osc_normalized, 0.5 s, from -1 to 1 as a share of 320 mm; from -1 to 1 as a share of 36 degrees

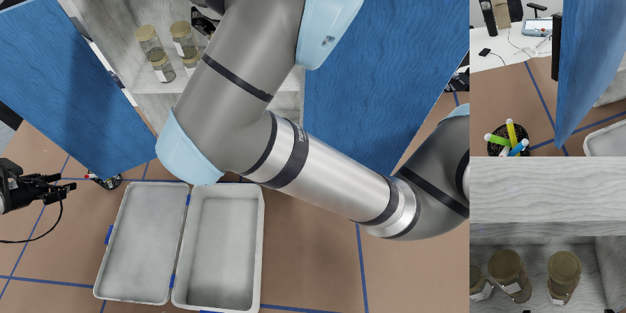R 600 -120 614, 62 -3 -79, -4 -100 0, 72. L 463 468 272, 65 -28 -70, -40 -92 0, 72. Camera 149 -198 923, 51 20 -84, 10 -98 -18

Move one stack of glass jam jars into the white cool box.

[0.163, -0.010, -0.069, 0.011, -0.001, -0.011, -0.65, 0.000, 0.000, 0.000, 0.000, 0.000, 0.000, -0.63]
